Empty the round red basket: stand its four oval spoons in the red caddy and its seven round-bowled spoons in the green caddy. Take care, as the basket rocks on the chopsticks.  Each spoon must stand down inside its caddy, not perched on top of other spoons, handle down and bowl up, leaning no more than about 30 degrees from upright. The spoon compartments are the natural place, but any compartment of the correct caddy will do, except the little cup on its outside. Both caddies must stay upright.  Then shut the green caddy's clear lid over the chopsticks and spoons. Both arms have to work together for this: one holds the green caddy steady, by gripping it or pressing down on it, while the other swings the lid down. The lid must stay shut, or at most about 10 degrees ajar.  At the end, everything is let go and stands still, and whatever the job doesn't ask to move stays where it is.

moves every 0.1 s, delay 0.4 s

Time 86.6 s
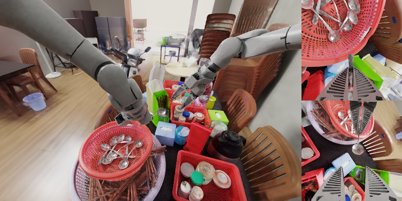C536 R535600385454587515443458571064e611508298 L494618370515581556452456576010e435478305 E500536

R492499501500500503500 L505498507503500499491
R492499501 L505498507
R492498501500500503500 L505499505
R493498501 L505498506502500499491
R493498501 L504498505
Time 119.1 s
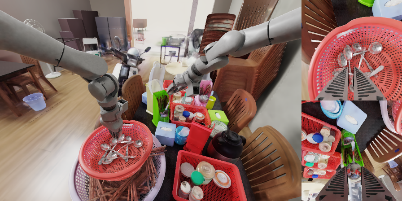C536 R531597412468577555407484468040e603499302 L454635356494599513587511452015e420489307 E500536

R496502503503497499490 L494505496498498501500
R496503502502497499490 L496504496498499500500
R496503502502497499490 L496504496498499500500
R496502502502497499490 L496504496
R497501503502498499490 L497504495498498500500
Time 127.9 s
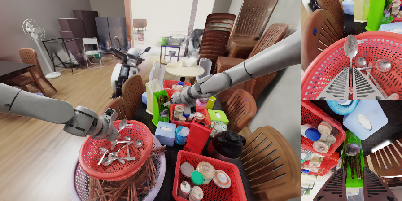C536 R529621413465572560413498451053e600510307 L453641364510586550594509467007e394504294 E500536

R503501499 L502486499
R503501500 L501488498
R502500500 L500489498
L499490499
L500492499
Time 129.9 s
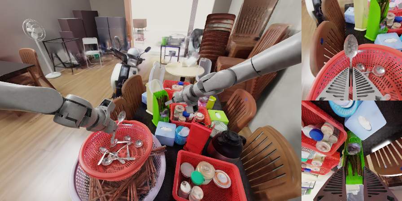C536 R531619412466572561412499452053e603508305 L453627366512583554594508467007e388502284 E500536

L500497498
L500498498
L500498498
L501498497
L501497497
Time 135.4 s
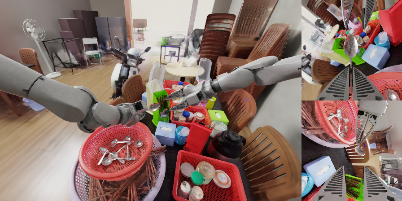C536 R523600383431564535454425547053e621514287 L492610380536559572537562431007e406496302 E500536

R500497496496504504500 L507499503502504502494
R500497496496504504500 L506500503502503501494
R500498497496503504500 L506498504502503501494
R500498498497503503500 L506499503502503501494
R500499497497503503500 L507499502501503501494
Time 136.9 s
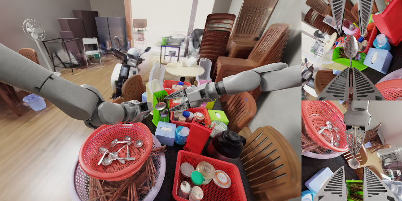C536 R522596379426558535471426561053e625516282 L499609383542556572525569432007e411495305 E500536

R500499498498502502500 L502499502
R501499499498502502500 L502500501501502501494
R500499499498502502500 L502500501
R500499498498502502500 L502500502501502501494
L503500502
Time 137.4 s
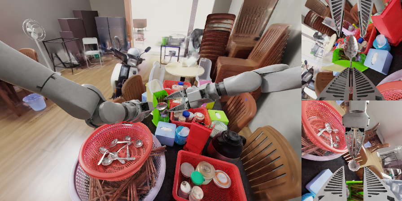C536 R522596378426557535474427564053e625517281 L500608383543555571523570432007e412495306 E500536

L502500501
hold
hold
hold
hold
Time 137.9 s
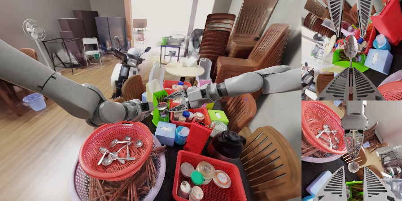C536 R522595377425556535477428565053e626517280 L501608384543555571520571433007e413495306 E500536

R495504502
R491507504
R488508506
R489508507500499501500
R488509507
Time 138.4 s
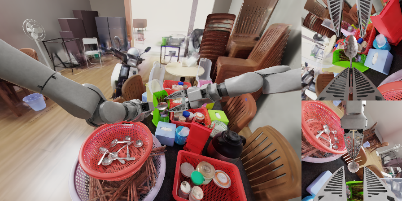C536 R522596377425556535478428566053e626517280 L501608384543555571520571433007e413495306 E500536

R487509506
R488508505
R494504504
R498501502
R499498503501500501460
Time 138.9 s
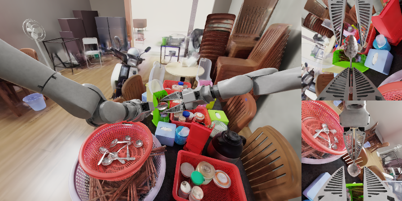C536 R517600380424556535477428566053e623518285 L501608384544555571520571433007e413495306 E500536

R499498503501500501460
R499499502501500500465
R499499501500500500466
R499499501500500500466
R499499500500500500466
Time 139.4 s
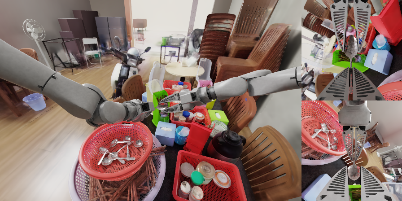C536 R515602381424555534478428566035e621518288 L501608383544555571520571433007e413495306 E500536

L500500500500500500520
L500500500500500500520
L500500500500500500517
hold
hold
hold
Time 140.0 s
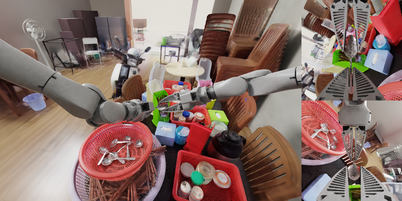C536 R515601381424555535478428566034e621518288 L501608384544555571520571433016e413495306 E500536

hold
R504498499 L497497496
R508496499 L495493491
R510496498 L493492489
R511496497 L492491489
R511496497 L491492490
R511497497 L492492491
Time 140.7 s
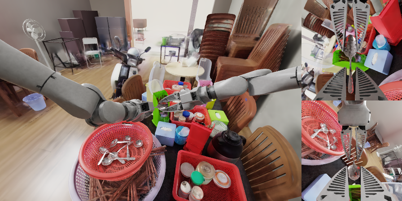C536 R516600381424555535478428566034e622518287 L501607382544555571520571432025e412494305 E500536

R510499498501499497490 L490498492498497500500
R511501499500499494490 L487504492495495499500
R511501500500499493490 L486507492494494499500
R510501500500499493490 L486508492494494500500
R508501500500500494490 L488507493494496500500
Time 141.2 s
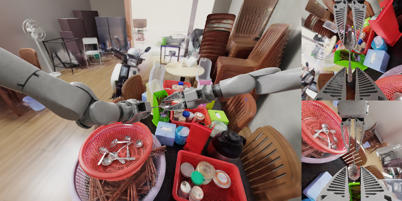C536 R520598380424555535478428566034e623518284 L498603377544555571521571432025e408491301 E500536

R509501501500500494490 L488506494495496500500
R511501501500499494490 L486508492494495499500
R511501502500499493490 L486508491494494499500
R512501503500500493490 L486508491493494500500
R512501503500500493490 L487507492494495500500
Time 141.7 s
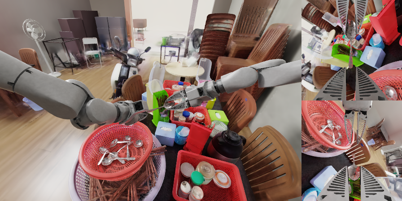C536 R524598380430563534469431566034e623514284 L492606375539561569528564428025e405490298 E500536

R511501501500499494490 L487506492494496499500
R511501502500499494490 L486508491494495499500
R513501503500500493490 L486507491494495500500
R514501504500500493490 L486508490494495500500
R513501503500499493490 L486508491494495499500
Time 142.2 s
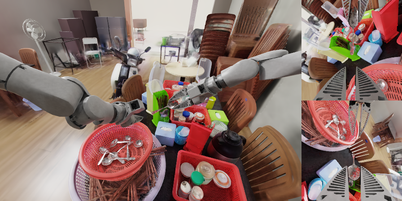C536 R528598381437571533461435565034e622510284 L486609372534567566535556425025e403490295 E500536

R509501502500500496490 L490506493495497500500
R510501503500500496490 L490505493495497500500
R513502503500500494490 L488506492495495500500e492504493
R514501504500500493490 L485507492494494499500e490506492
R514501504500499493490 L485509491494495499500
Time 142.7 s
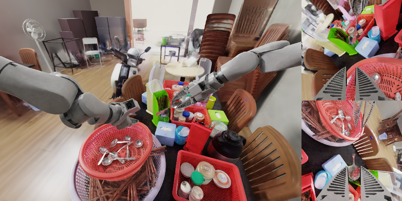C536 R533598382444577531454440565034e621506285 L481612368530572563542549424025e399490292 E500536

R514501504500499493490 L485508491494495500500
R510500503501500495490 L489506494495496500500
R511500504501500495490 L490505494495497500500
R513501503500499494490 L488506492495496499500
R515501504500499493490 L485507491494495499500e491505492
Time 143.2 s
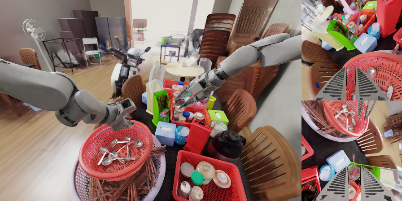C536 R538598383452582531448445565034e619503286 L475614365526577558549542423025e396490289 E500536

R514500504500499493490 L485507491494494499500
R514500504500499493490 L485507492494494500500
R511500504501500495490 L490505494496497500500
R510500505501500495490 L489504495496497500500
R512501504500499494490 L487506492494495499500
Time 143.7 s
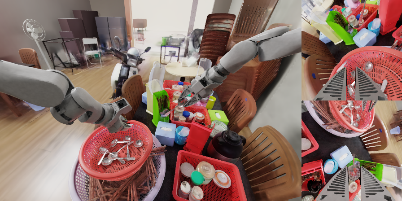C536 R543597384459586530443450565034e618500287 L470617362524581553554534424025e394491286 E500536

R515501504500499493490 L486507491493495499500
R514500504500499493490 L486508491494495499500
R514499505501499493490 L485508491494495500500e494506494
R510499505501499495490 L490505493495496500500
R510499504500500495490 L491506492495496499500
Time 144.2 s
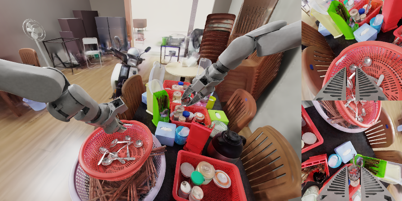C536 R548597385467590529438456565034e616497288 L465619359521585548560528425025e392491284 E500536

R513500503500500494490 L489508490494496499500
R514499504501499494490 L486508489493495499500
R515499505501499493490 L486508490493494499500
R515500504500499493490 L487507491494495499500
R515501504500499492490 L487508490493495499500
